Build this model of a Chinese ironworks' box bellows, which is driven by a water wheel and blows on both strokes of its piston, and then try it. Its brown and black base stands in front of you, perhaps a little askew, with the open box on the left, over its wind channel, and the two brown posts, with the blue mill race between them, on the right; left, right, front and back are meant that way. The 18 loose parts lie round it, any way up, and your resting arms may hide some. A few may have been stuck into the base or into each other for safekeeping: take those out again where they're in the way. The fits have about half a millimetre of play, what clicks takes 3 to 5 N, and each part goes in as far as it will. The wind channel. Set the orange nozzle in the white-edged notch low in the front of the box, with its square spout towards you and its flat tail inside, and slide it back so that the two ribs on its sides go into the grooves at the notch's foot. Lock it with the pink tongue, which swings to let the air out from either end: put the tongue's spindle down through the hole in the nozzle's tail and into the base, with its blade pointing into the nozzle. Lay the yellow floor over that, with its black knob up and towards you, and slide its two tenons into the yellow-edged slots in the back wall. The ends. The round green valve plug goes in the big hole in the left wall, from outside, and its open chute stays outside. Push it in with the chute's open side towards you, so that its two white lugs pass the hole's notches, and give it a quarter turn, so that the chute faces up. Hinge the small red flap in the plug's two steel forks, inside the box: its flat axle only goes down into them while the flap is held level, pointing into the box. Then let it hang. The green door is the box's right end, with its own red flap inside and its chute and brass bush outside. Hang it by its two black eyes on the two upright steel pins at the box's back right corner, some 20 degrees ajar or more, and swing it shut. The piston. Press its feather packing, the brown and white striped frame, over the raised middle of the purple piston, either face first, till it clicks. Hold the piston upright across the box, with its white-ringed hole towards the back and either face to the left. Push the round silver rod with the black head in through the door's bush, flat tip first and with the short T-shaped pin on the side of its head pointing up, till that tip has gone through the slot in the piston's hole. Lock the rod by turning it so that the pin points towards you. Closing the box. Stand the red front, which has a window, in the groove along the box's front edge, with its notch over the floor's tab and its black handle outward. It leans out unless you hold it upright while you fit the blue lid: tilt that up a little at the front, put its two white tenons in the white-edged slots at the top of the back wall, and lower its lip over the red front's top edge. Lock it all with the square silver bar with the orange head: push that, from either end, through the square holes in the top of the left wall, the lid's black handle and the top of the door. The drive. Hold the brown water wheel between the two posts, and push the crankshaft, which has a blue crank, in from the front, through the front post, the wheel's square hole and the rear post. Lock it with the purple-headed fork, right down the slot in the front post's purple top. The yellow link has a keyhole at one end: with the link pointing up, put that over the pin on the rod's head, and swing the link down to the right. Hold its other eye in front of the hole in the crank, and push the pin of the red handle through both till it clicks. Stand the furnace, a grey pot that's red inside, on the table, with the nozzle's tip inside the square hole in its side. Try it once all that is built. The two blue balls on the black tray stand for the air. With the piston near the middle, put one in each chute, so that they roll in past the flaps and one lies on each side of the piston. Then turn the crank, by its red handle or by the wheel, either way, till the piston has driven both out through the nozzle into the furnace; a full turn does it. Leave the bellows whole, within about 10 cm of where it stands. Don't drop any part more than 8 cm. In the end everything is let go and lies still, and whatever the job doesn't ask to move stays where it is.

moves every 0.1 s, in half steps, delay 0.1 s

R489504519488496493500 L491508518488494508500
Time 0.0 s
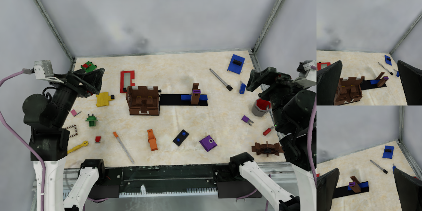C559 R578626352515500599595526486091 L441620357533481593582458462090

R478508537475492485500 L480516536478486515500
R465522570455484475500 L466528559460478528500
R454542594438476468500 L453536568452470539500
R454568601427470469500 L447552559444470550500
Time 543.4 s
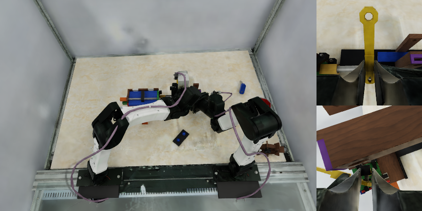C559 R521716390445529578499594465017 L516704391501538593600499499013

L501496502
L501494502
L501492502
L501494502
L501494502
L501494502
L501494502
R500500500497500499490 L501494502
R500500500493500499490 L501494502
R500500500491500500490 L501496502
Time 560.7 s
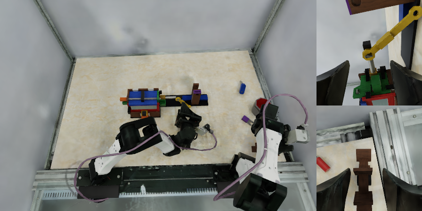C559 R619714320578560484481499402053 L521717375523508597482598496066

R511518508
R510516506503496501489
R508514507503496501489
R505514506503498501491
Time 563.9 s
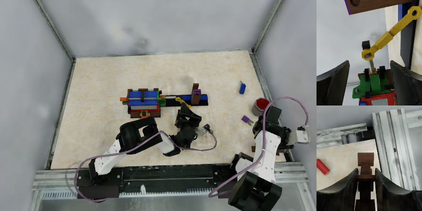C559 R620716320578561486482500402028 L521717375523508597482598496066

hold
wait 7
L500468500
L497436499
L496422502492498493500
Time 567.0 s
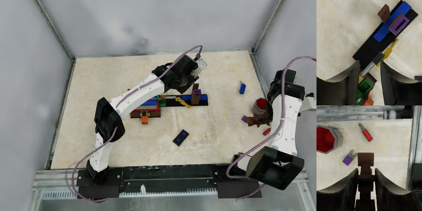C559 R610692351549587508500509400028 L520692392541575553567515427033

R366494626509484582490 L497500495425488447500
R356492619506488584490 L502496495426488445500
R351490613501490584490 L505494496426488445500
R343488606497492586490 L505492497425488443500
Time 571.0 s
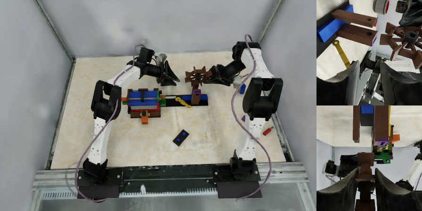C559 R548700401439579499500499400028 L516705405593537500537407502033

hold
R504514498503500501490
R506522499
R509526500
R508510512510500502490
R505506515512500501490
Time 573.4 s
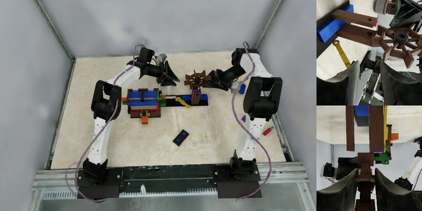C559 R547705398434575498500497400028 L516705405593537500537407502033

R512516510504500489490
R512516510504500489490
R512516510504500489490
R512516510504500489490
R512516510504500489490
R512506510504500489490
R512496510504500489490
R512492510504500489490
R513488509504500489490
R510488506503500492490
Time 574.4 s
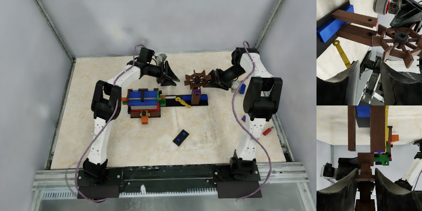C559 R547705399436577499500499400028 L516705405593537500537407502033

R505486502
R504484500
R504484500
R502482499
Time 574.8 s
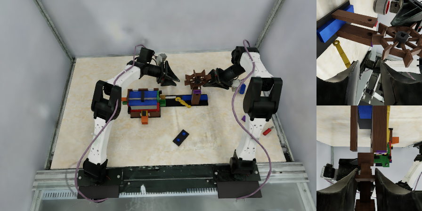C559 R547705400438578500500500400028 L516705405593537500537407502033

R501484497
R501484497
R501484497
R501484497
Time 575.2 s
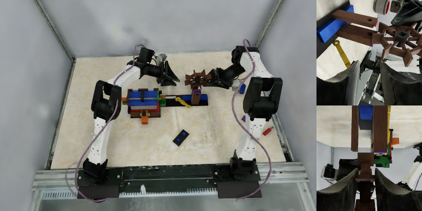C559 R549706400442581500501501400028 L516705405593537500537407502033

R496482497
R487472495497502512490
R486474494496502515490
R486478494496502515490
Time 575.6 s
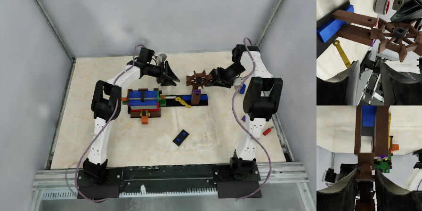C559 R550706401444583501501502400028 L516705405593537500537407502033

R486480494496502515490
R488482497497502512490
R492486497500500509490
R496490500
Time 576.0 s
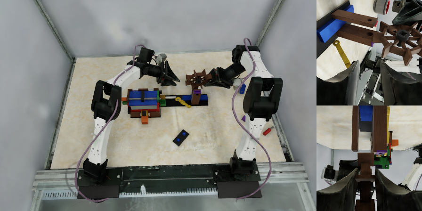C559 R548704400439580500501500400028 L516705405593537500537407502033

R498496501
hold
hold
hold
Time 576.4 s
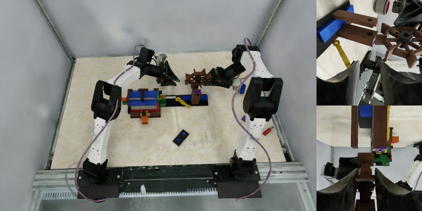C559 R548703400438579500500500400028 L516705405593537500537407502033

hold
R505506502
R511510504502502499490
R509512505
R506516504
R501518502
R500520500
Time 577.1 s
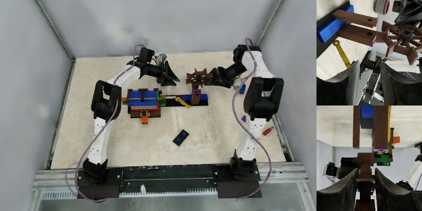C559 R549703401438579501499501400028 L516705405593537500537407502033

R499520498
R499520498
R499518498
R499516498
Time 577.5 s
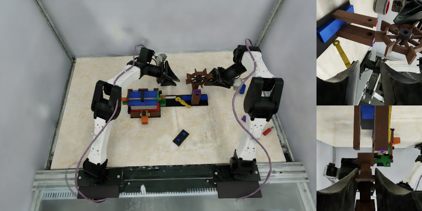C559 R549704401438579501499501400028 L516705405593537500537407502033

R499516498
R499516498
R499512498
R500508500
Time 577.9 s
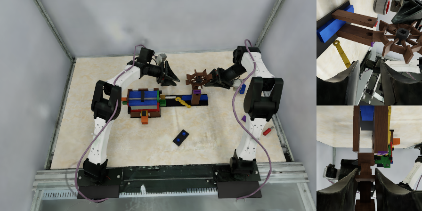C559 R549706400438579501499500400028 L516705405593537500537407502033

hold
hold
hold
hold
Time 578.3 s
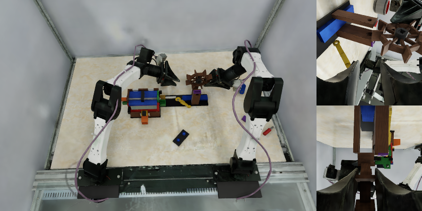C559 R549706401438579501499501400028 L516705405593537500537407502033

R498512496
R498522496
R498530496
R498530501
R498520501
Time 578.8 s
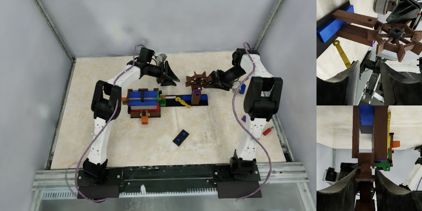C559 R549710400438579501499501400028 L516705405593537500537407502033

R500520500
R500520500
R500526500
R500526500
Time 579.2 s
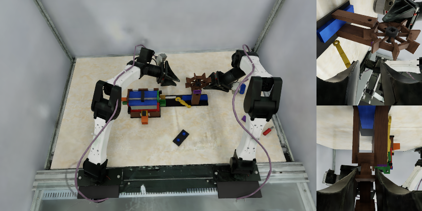C559 R549712400438579502499501400028 L516705405593537500537407502033

R500526500
R500522500
R500520500
R500516500
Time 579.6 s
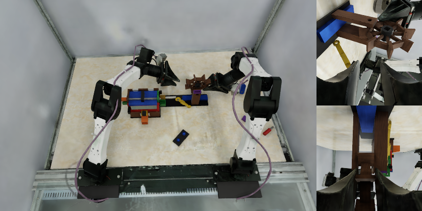C559 R549714400438579502499501400028 L516705405593537500537407502033

R500514500
R500512500
R500510500
R500508500
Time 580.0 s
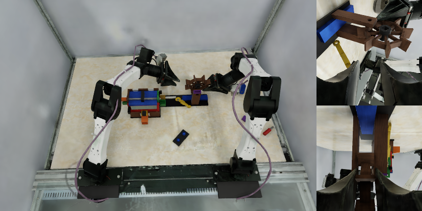C559 R549715400438579502499501400028 L516705405593537500537407502033

R499508498
R499508498
R499506498
hold
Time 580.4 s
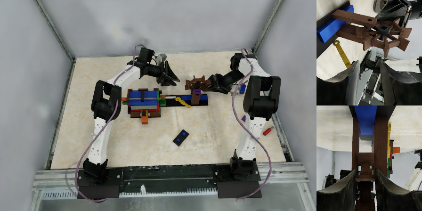C559 R549716400438579501499501400028 L516705405593537500537407502033

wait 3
R501506502
R501512502
R501514502
R501514502
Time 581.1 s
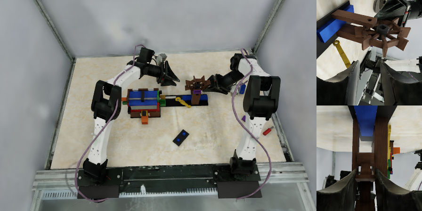C559 R549717400438578501499500400028 L516705405593537500537407502033

R501512502
R501510502
R501508502
R501506502
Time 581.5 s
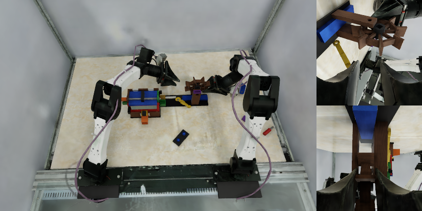C559 R549719400438578501499500400028 L516705405593537500537407502033

R501506502
R501504502
hold
hold
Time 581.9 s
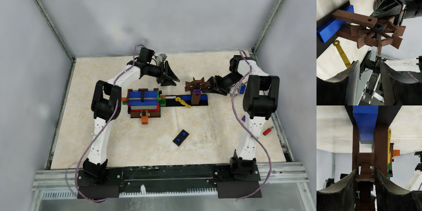C559 R549719400438579501499500400028 L516705405593537500537407502033

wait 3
R500512500
R500522500
R500532500
R501536502
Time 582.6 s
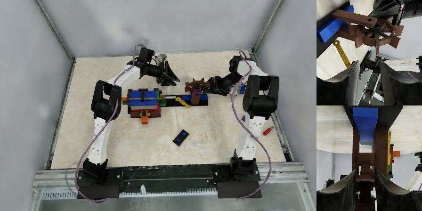C559 R549722400438579501499500400028 L516705405593537500537407502033

R501526502
R501522502
R501518502
R499518503
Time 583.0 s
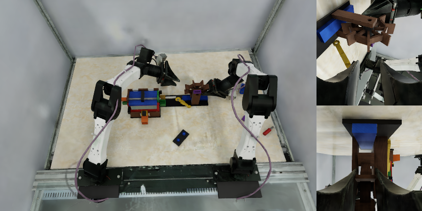C559 R549726400438579501499500400028 L516705405593537500537407502033

R499514503
R501514502
R501514502
R501514502
